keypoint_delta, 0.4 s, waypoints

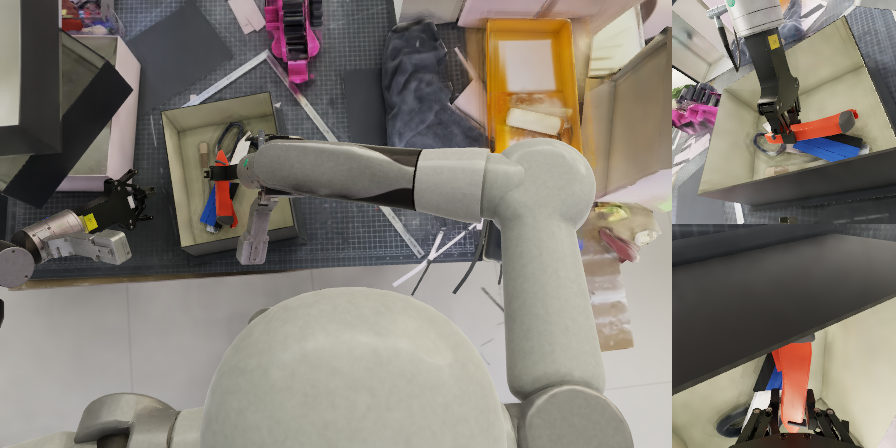R -199 1002 271, -51 84 17, -86 -50 -8, 24. L -323 971 236, 61 58 54, 17 57 -80, 0. Camera 1062, 0 98 18, 100 0 0

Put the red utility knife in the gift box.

R499499500521512501484493498 L500500499505522468492477533
